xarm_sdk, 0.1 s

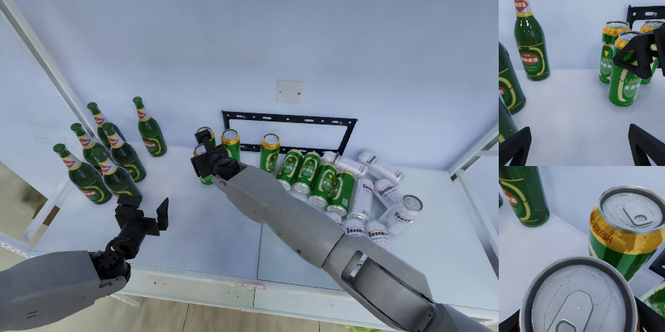R 664 297 125, 65 56 -51, 66 -76 0, 67. L 457 390 155, 97 3 -23, 3 -100 -1, 80. Base. Head 8 52. Camera 149 68 767, 61 9 -79, 15 -99 0
right.set_servo_cartesian([663.7, 297.2, 125.0, -179.6, -59.1, 40.6])
right.set_gripper_position(628)
left.set_servo_cartesian([457.4, 390.1, 155.4, -176.7, -76.4, -1.6])
left.set_gripper_position(757)
base.move(0.0, 0.0, 0.0)
head.move(8.0, 52.4)

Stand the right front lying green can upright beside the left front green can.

right.set_servo_cartesian([663.5, 301.0, 123.1, -179.1, -59.5, 40.5])
right.set_gripper_position(243)
left.set_servo_cartesian([457.5, 390.0, 155.5, -176.8, -76.5, -1.6])
left.set_gripper_position(766)
base.move(-0.1, 0.1, 0.0)
